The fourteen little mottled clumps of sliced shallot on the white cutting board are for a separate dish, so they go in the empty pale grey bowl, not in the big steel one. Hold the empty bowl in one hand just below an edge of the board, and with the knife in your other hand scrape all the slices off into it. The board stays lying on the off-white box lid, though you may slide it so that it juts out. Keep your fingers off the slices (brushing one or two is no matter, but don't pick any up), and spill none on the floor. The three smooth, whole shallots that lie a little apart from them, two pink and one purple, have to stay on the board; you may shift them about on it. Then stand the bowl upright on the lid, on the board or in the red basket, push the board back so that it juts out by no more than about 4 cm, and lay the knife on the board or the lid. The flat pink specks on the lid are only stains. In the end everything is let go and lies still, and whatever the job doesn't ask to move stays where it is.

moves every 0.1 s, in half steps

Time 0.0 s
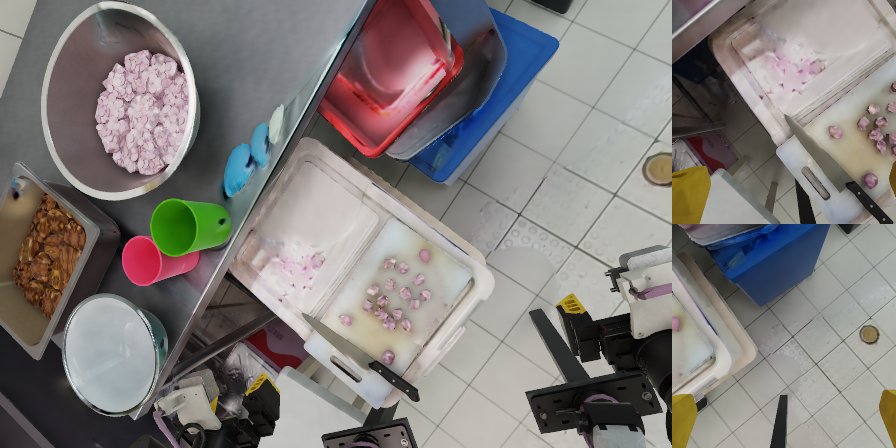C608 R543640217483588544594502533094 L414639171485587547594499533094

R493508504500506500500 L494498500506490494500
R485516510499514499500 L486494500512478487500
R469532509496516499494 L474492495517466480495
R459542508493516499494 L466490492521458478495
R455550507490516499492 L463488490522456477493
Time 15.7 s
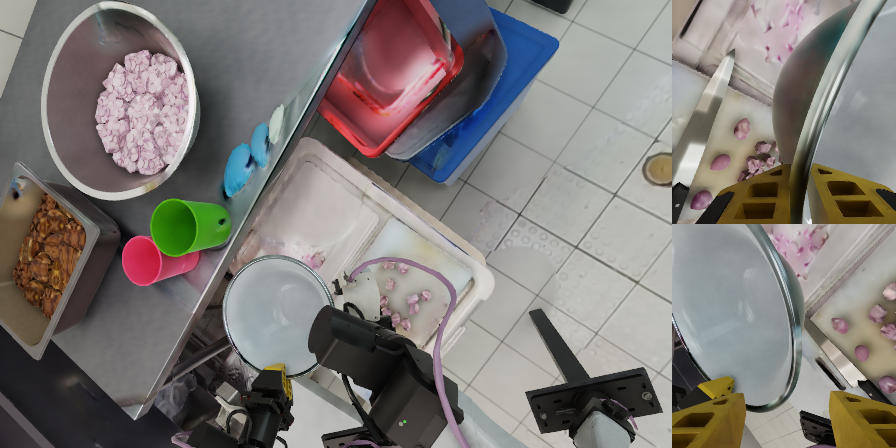C608 R451655193437578494577563507043 L419669167496579561493439579008

R469532512
R463540512
R461550509
R459560505
R460560501
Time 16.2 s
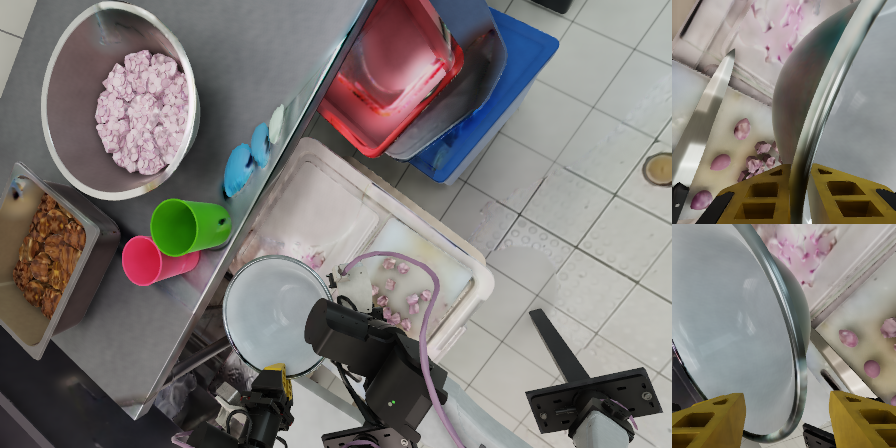C608 R446661194436576495576564507043 L419669167496579561493439579008

R462556502
R470550499498504496500
R477548498498502493500
R484536499498502493500
R490528499498502493500
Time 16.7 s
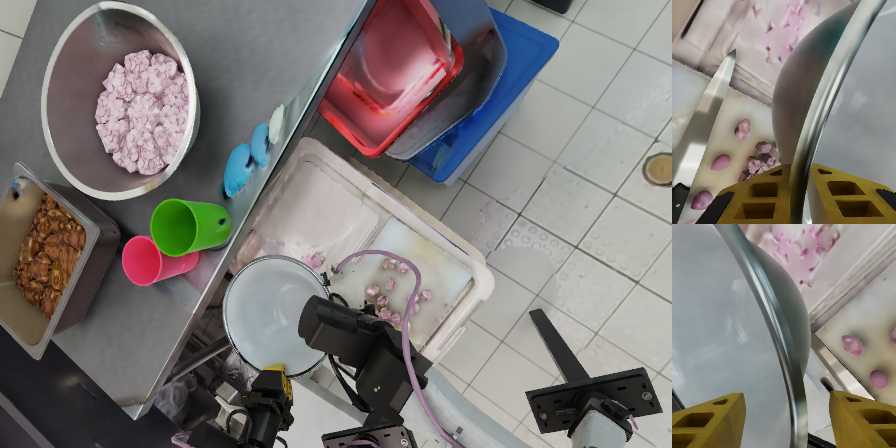C608 R442668193437577493577564507043 L419669167496579561493439579008

R494522500498504496460
R496518502498504496460
R496518502498504496476
R496514502498504496493
R494514500498504496493
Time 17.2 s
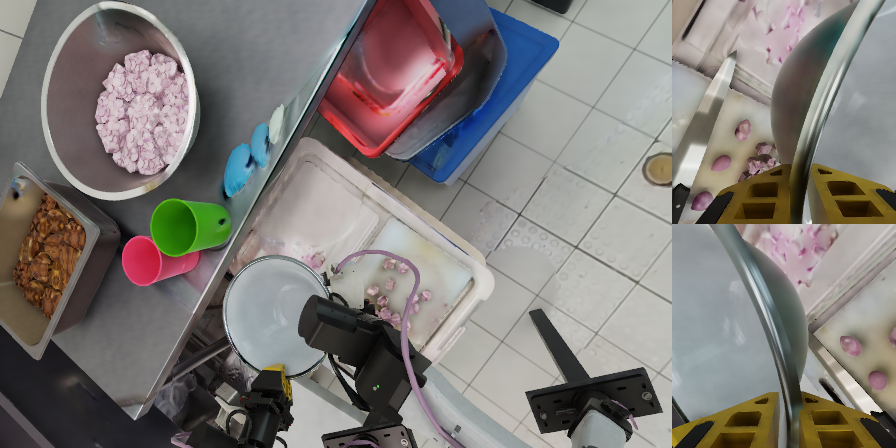C608 R442668193437577493577563507007 L419669166495579561493439579008

R496514502500504497493
R497512503
R499510504 L506500503
R499508504 L506500503
R500508506 L506500503
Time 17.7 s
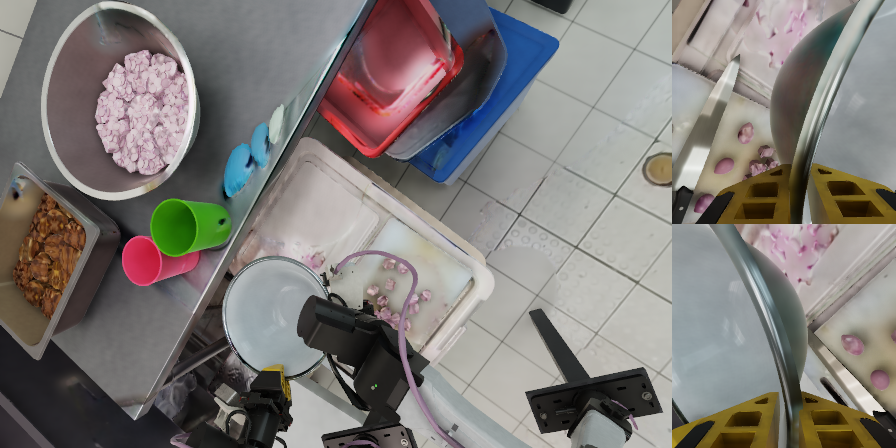C608 R441669192437577493577563507007 L418669166494580560493440579008

R500508506 L504500501501500496540
R500508506 L506500503501500496540
R500502503 L504502501500500497529
R497476497500494508493 L498510496
R494456494499492513493 L497512494493496499500
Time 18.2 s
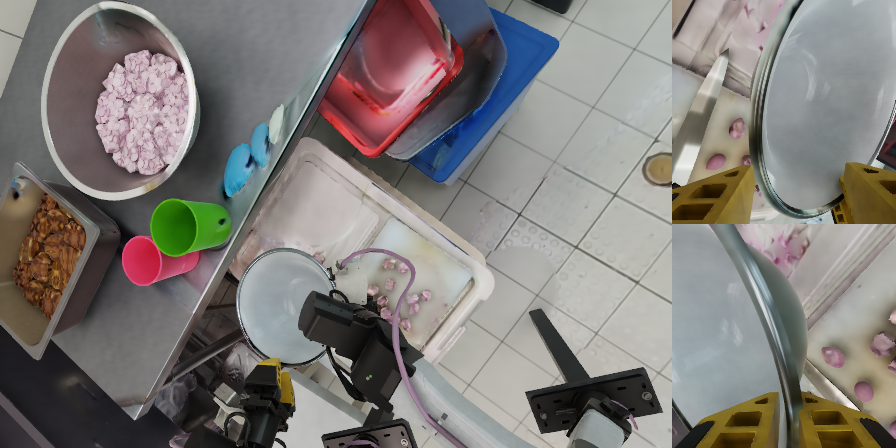C608 R442676194443582496582557503007 L419667167496578563493437577047

R493456493500492514493 L497512494493496499500
R491458492502492513493 L497512494494498500500
R493458493502492513493 L497512494494498500500
R494460497503496511493 L497510494
R496468499503498508493 L509502479493502496500
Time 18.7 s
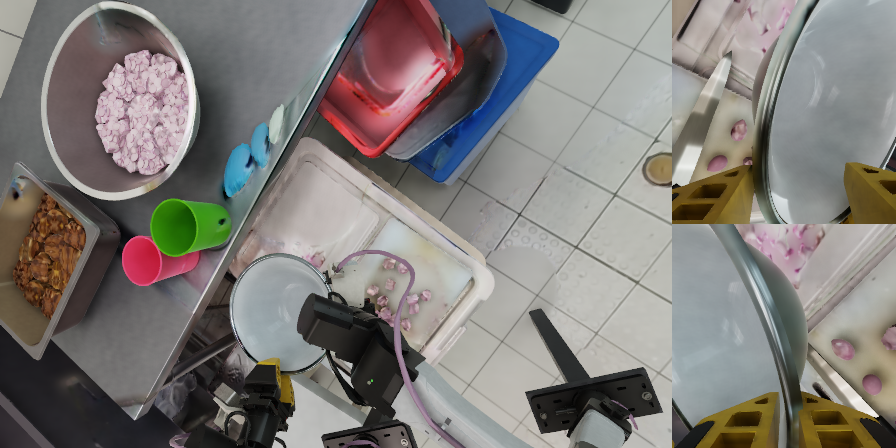C608 R441672193439579494579561506007 L419668167495579562493438578047

R497482500 L522492466491508492500
R514498508501496501493 L523474453491510495500
R530510515500492500493 L520454450497514500500
R554514527499492499493 L516466454496522507500
R576522536498494496493 L515486459493528510500
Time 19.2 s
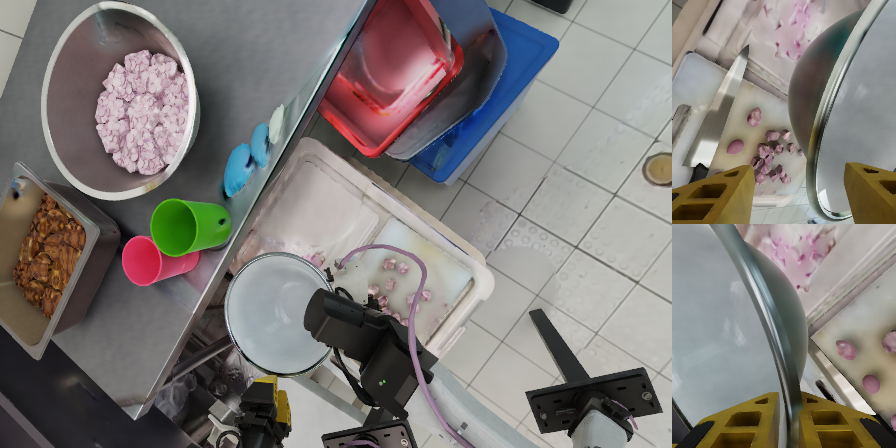C608 R445668196436576494576564509007 L420663160497581558496442581047

R584528539496496493493 L515522467485538510500
R587534536494496492493 L511544471479542510500
R584536531493494490493 L509558476479546510500
R584538528493494490493 L508568474476546510500
R584536525491494492493 L509576470473546511500
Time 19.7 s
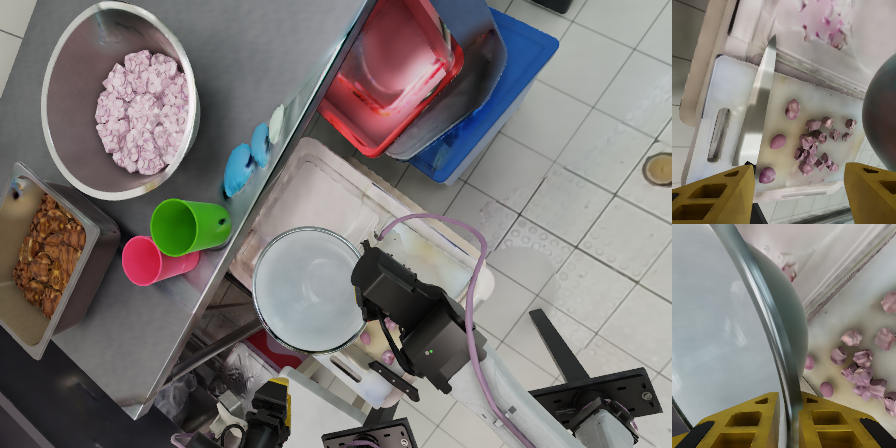C608 R460668208436577495576564510007 L421671156505588548518452586047

R587536525491494492493 L508576472473546511500
R585534524490494493493 L509576473473546511500
R583534521490492493493 L508572474476546510500
R560534504489492495493 L505550483483536509500
R552534497487492493493 L504544484486530509500
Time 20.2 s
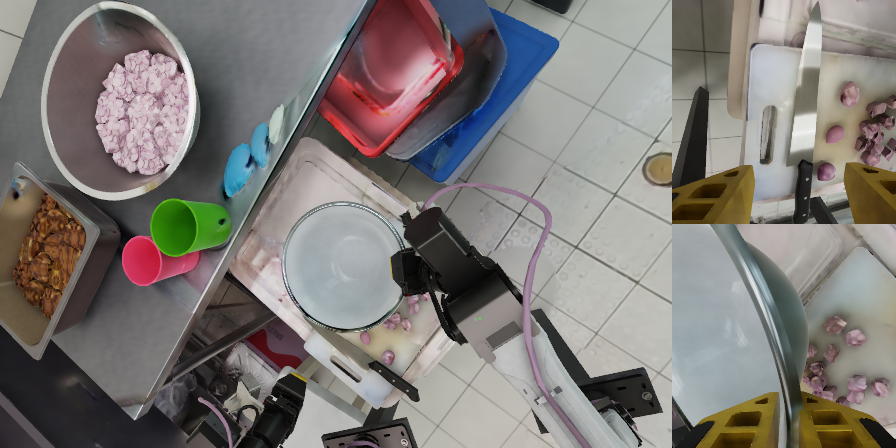C608 R473669217436577497576564510007 L421683151511594533538465586047

R547534495486494495493 L505540486487528507500
R545532493484494493493 L508542486487526505500
R541532495484498493493 L508538486487522502500
R535532495484500493493 L508530488492518500500
R527530492486500495493 L511524488493514499500
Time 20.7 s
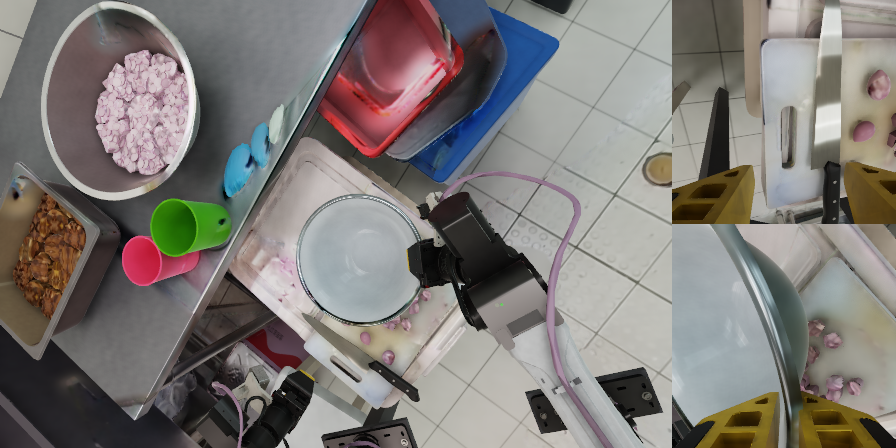C608 R480670221437577497577563512007 L422688150511596525550472582047

R524528492484500496493 L514522488493510496500
R521528492484502496493 L515520490493510496500
R520528494483502495493 L515520490494508494500
R520530494483502495493 L517520488494508494500
R518530493484502496493 L515518490494508494500
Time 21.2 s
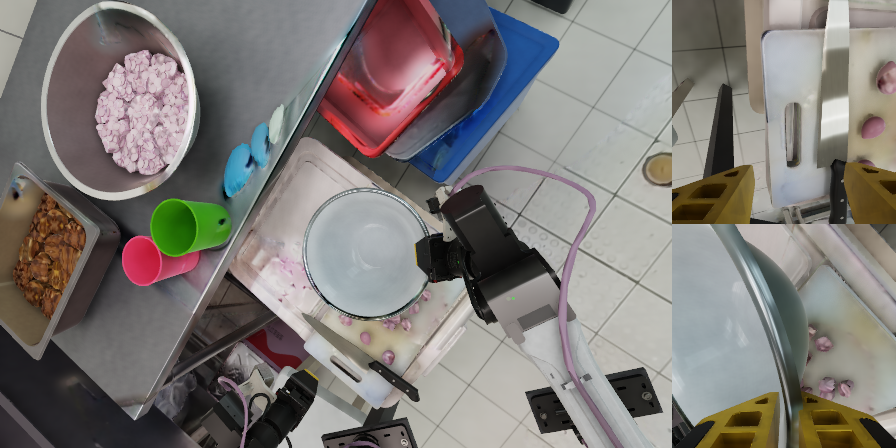C608 R483670223437577499577563511007 L423691149513596523552474581047

R511528491484502496493 L514516491494508494500
R507528487484500496493 L511512491496506496500
R504528484484500496493 L510510490496504496500
R504528484484500496493 L510508490497504497500
R504528484484500496493 L511508491496504496500
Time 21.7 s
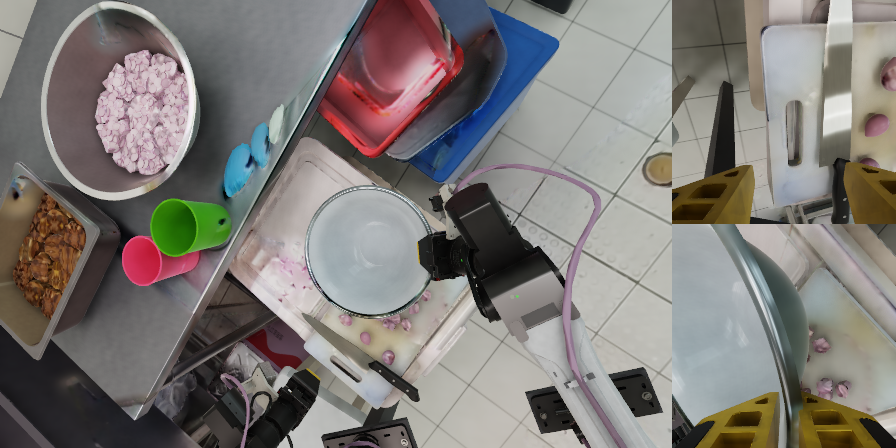C608 R484670224437577499577563510007 L423691149514597522553474581047

R504528484484500496493 L510508493
R504528487486500495493 L507504496
R504526490487500496493 L506504494
R504522493490500496493 L504502496
R504512496 L503502497
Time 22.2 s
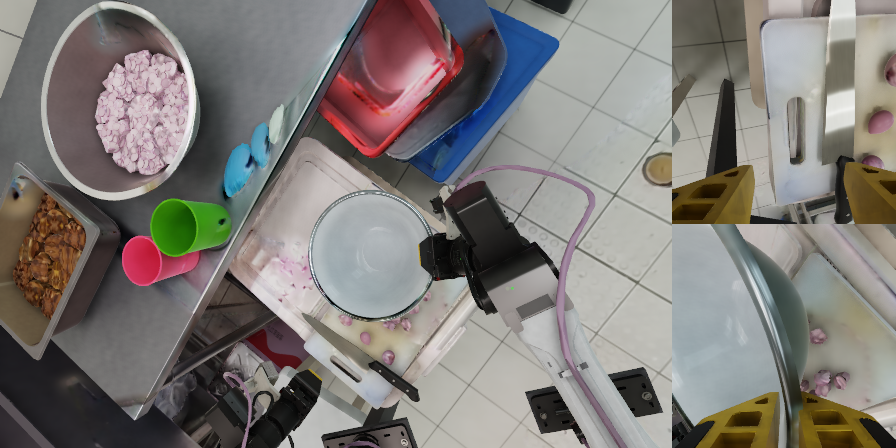C608 R484673222438578494578562506007 L424692149515597521554475580047

R503504500
hold
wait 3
R514502505501496501493 L500506503503498503500
R530504509503492503493 L497514506504498504500
R550510520503492503493 L500526506506498506500
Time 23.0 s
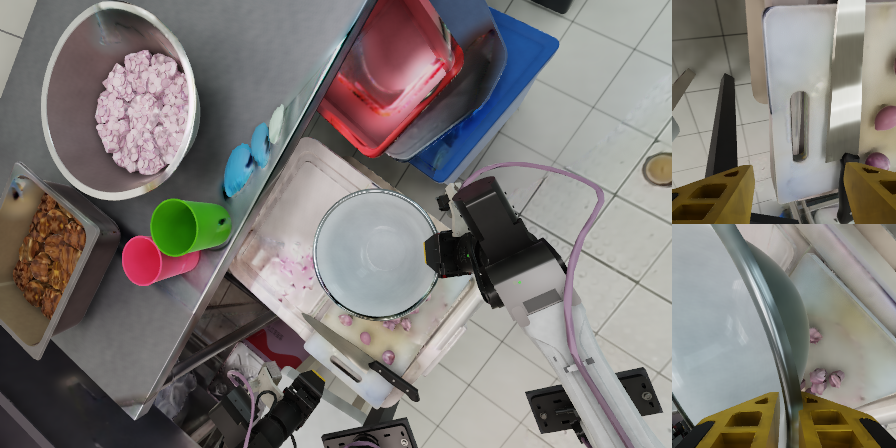C608 R487673224437578493577563506007 L425695148517597519554475580047

R563514530504492501493 L500528508507498507500
R566518532503492500493 L500530508507498507500
R567518534503492500493 L500528508510496507500
R564512534504492501493 L499530510510496507500
R563502538506492503493 L502530510510496507500
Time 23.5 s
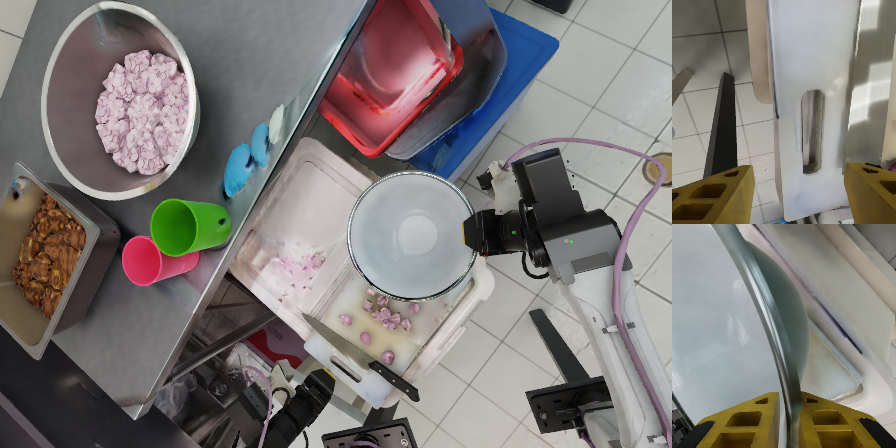C608 R501678231438578493578562505007 L428702146517597519555475580047

R562496542507492504493 L500528511507496507500
R562496542507492504493 L500528511507494507500
R562500540506492506493 L499528513509494505500
R562504537504492504493 L499528513509494505500
R556514540506492503493 L495522517507494507500
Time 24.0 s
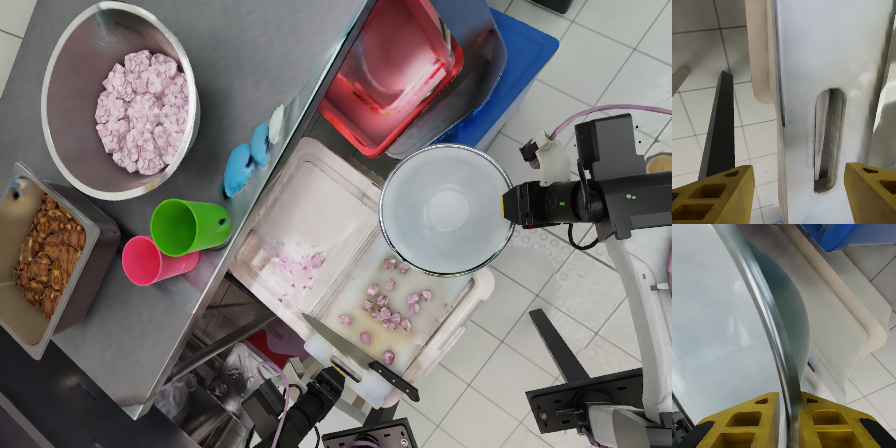C608 R515681242437578497577563508007 L431709144517597518555475580047

R549522544509494503493 L493518521507496507500
R541536542507494501493 L491518521507496507500
R535546539506494503493 L493520519506494506500
R533552540506494503493 L497518511503496503500
R533554540506494503493 L500516508501498501500
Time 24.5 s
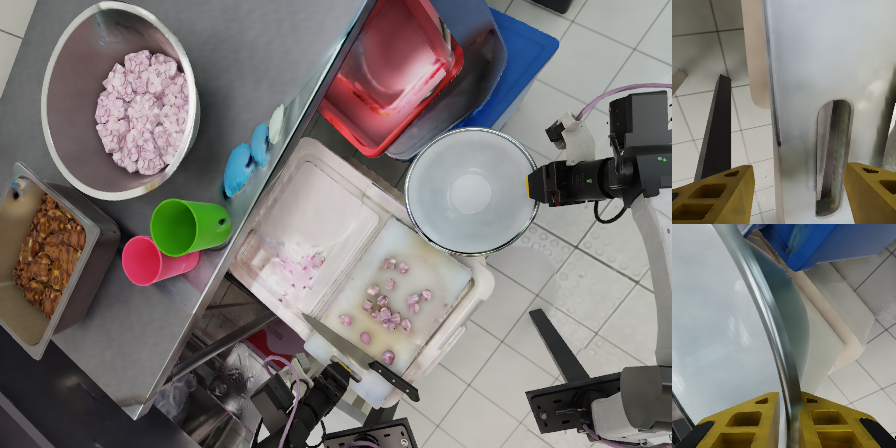C608 R526692250437578497577563509007 L432714146516597519555475579047

R535554542506496503493 L496508507
R534552543507496501493 L496504507
R528554540507498501493 L495500509
R521556536507498501493 L492498509
R509560525507500501493 L493498507
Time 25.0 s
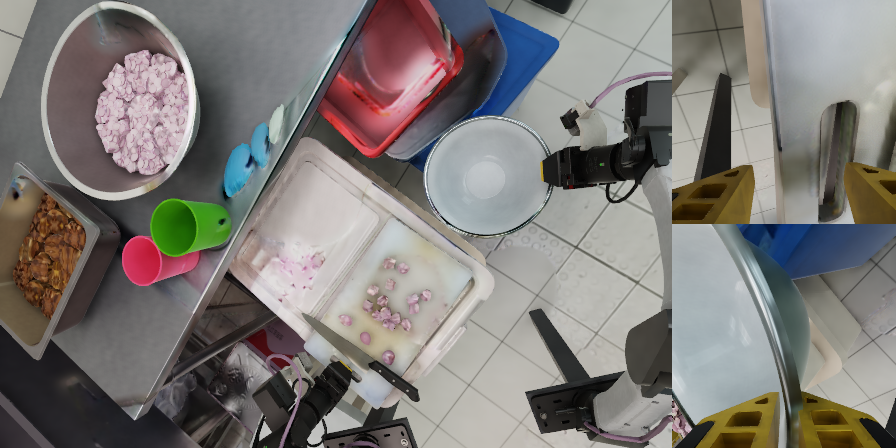C608 R533706257437578499577563509007 L432715145517597519556475579047

R499564518 L493498507
R493566507 L493498507
R491566497499500501493 L494498506
R491556495 L497498503
R488544492
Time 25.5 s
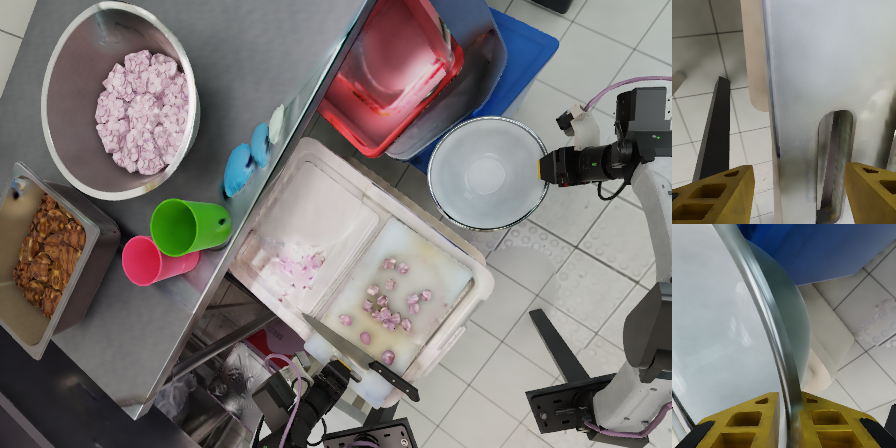C608 R533717259437578501577562511007 L432715146516597520555475580047

R487536490
R487530488494500503493
R487528488493500502493
R485524483490500502493
R484520476490500502493
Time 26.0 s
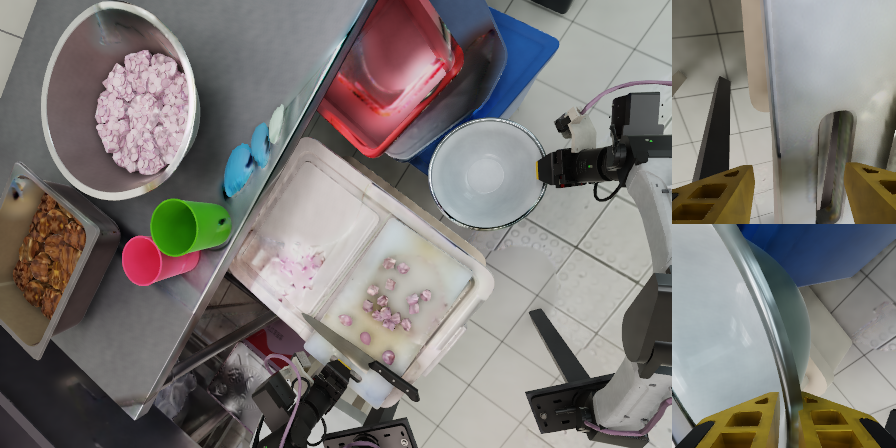C608 R533722259437578502577562511007 L432715146515597520555475580047

R482518472489498503493
R482518472487498502493
R484514476490498502493
R484510479490498502493
R487510479490500502493
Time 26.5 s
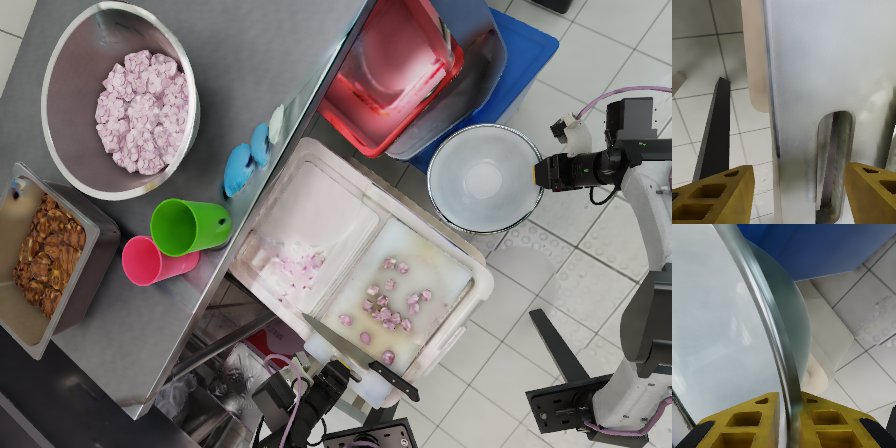C608 R532724257437578500577563510007 L432715146515597520555475580047

R487506482490500502493
R488506483490500502493
R488506483492500503493
R488506483492500503493
R490504485493500502493
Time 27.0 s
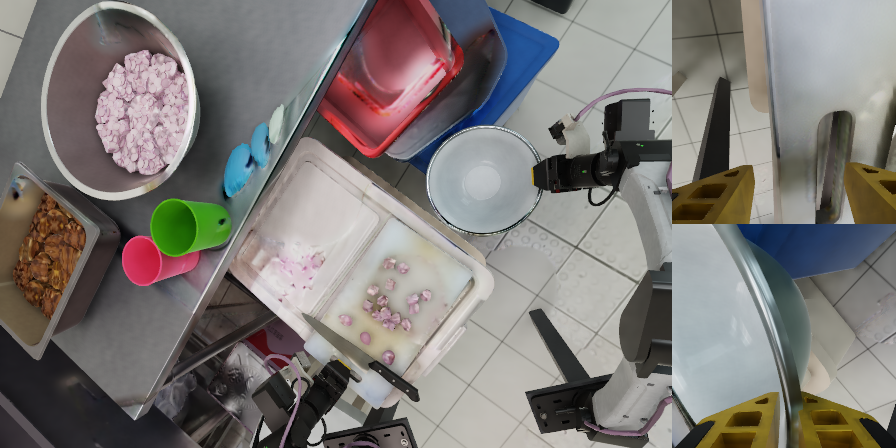C608 R531725256437578499577563509007 L432715146515597520555475580047

R491502489493500502493
R496500493
R500500494
hold
hold
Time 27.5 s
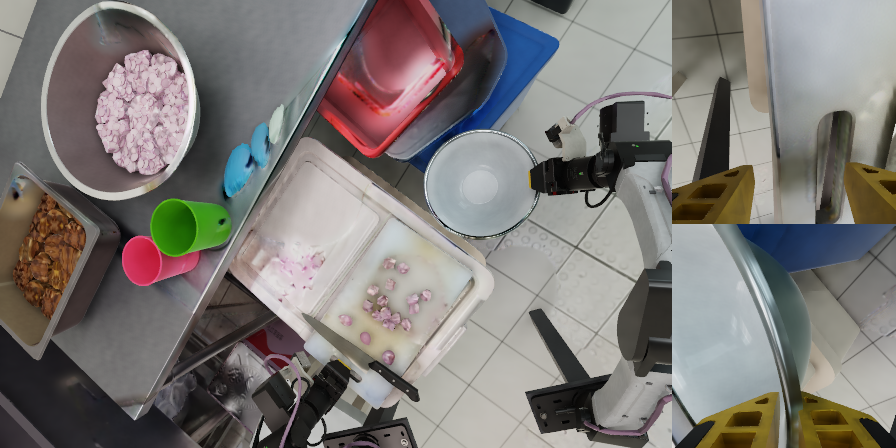C608 R530725255436577497577564507007 L432715146515597520555475580047

R503496503
R502498504
R502498504
R502498504
R502498504
R502498504
R499498504
R499498504 L500500508500496500500
R499498504 L502500516500492500500
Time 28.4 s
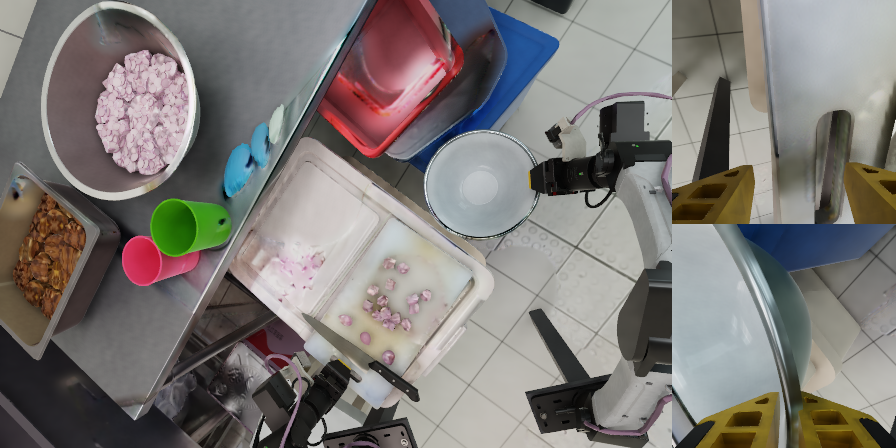C608 R530725254436577496577564507007 L432715147515597520555475580047

R502498504 L505500524501492501500
L506498531501490501500
L509498539501490501500
L511496546501490501500
L518496559506490500500
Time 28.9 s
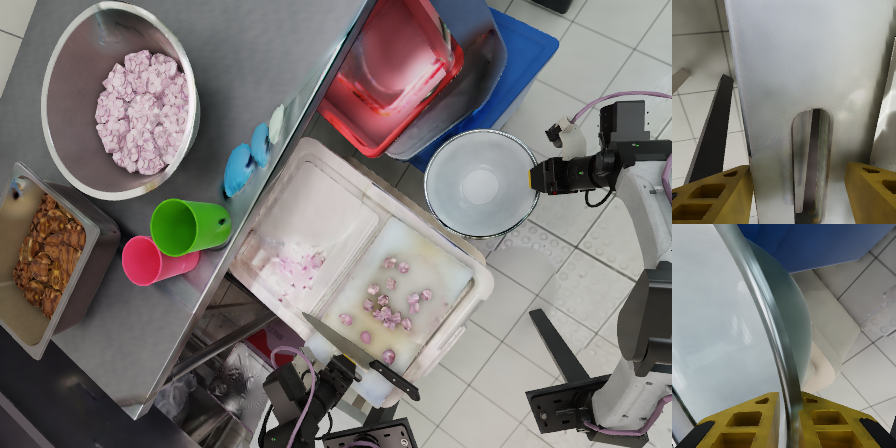C608 R530725255436577497577564507007 L435715149513598516554480582048

L527496570511492497500
L531496577513492495500
L533496581514494494500
L534496583514494494500
L536496584517494494500
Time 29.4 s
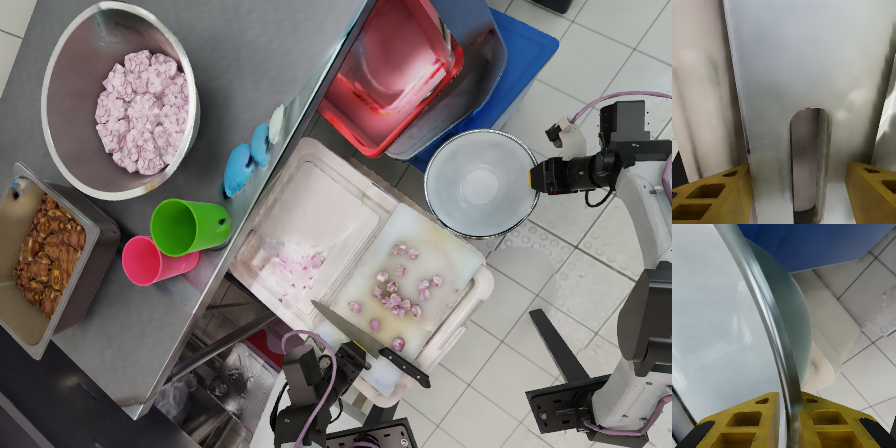C608 R530725255436577497577564507007 L440715157511598513554483582048

L534496583517496494500
L534496580517496494500
L533498576515498493500
L531498571515500493500
L527498564517502491500
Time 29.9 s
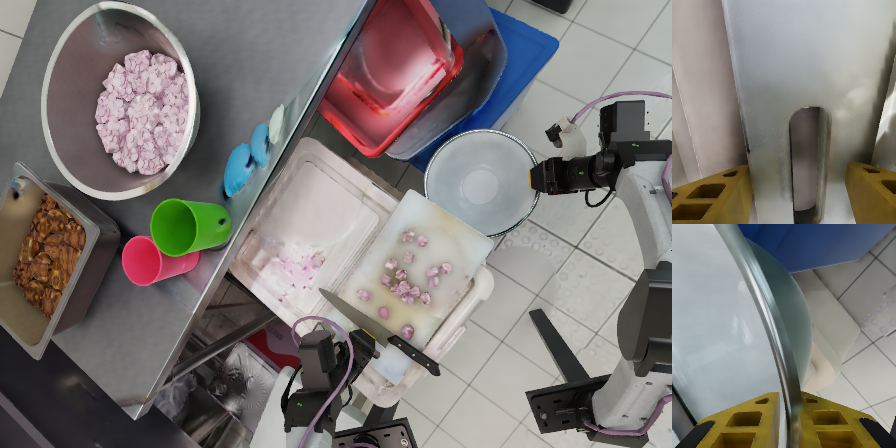C608 R530725255436577497577564507007 L445715164511599513554483582048

L525498557517502491500
L521498550515502493500
L518498548515502493500
L512484525506500494500
L507468501494498497500
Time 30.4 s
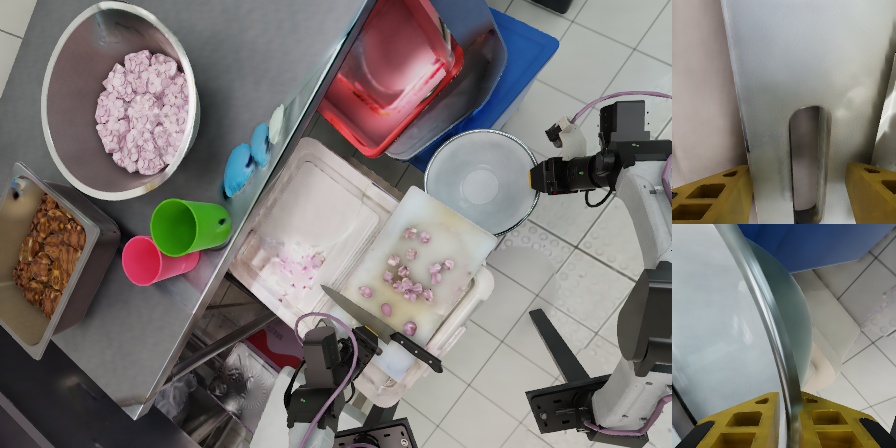C608 R530725255436577497577564507007 L446714165511599512555484582048

L503444497492494500500
L498424496492490503500
L510428498493486504500
L525446494490482507500
L549476489486482509500
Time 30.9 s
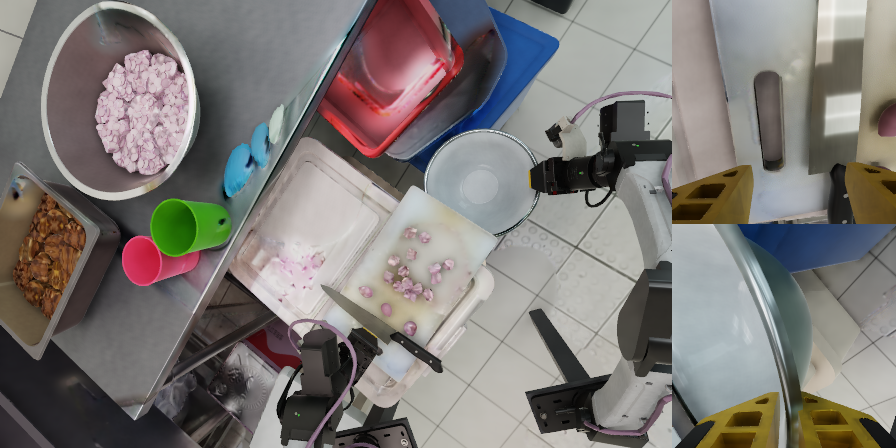C608 R530725255436577497577564507007 L450702168509599512553485584048

L563492489485482510500
L571498493485482510500
L569502497485480510500
L542504499487482510500
L535504498489482509500
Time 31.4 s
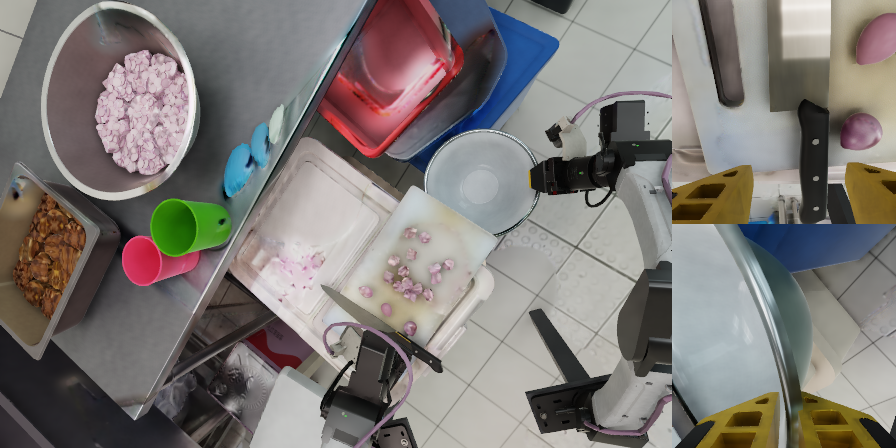C608 R530725255436577497577564507007 L465701167504600504551494586048

L531502496490486510500
L532502498490488510500
L530504498490492507500
L520504500492492506500
L514506500494496506500
